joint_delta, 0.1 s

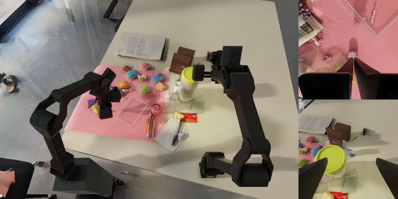R joints -1 71 74 -44 0 0, 357 -317 283, 76 -2 -65, -3 -100 1, 86. L joints -24 110 76 -57 0 56, 316 168 40, 0 -1 -100, -98 -18 0, 0. Camera -125 -46 856, 51 -1 -86, -2 -100 0

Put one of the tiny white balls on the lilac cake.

L499506490515499498499
